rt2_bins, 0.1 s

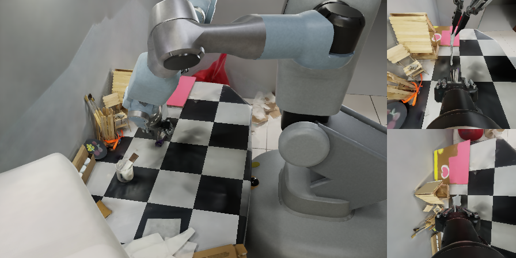R 453 -79 142, 37 0 -93, -93 1 -37, 8. L 451 17 15, 0 -57 -82, -100 0 0, 52. Camera 152 1050 817, 14 -80 -59, -98 -18 0

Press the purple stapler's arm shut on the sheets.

0 128 128 128 128 128 128 250 128 128 128 128 128 128 127
